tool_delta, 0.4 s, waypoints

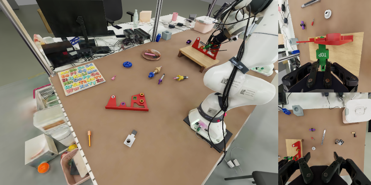R 881 185 1415, 3 100 2, 81 -4 59, 88. L 660 487 1002, -27 87 41, 45 49 -75, 25. Camera 669, 5 76 65, 100 -7 0

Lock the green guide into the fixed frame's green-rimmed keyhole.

L498499497458501500476
